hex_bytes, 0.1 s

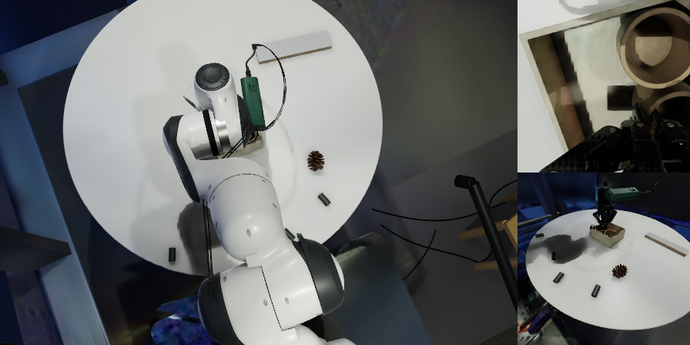R -90 1157 412, 0 100 0, 14 0 -99, 8. Camera 1212, 0 97 25, 100 0 0

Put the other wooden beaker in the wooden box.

800800800800800800FFF
